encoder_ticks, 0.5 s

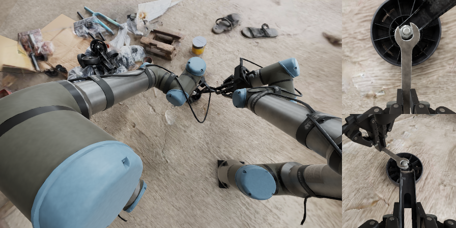R joints -84 -97 -132 -31 127 -72, 440 -231 118, 9 63 -77, 99 -15 0, 25. L joints -119 -108 -112 -52 95 21, 403 -36 60, 1 8 -100, -76 -64 -6, 13. Camera 76 -2 770, 31 5 -95, 6 -100 -3
1095,949,546,1695,3497,1228,25,696,821,771,1452,3134,2284,13

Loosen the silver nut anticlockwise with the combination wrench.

1095,949,546,1695,3497,1228,0,723,873,701,1476,3127,2351,0
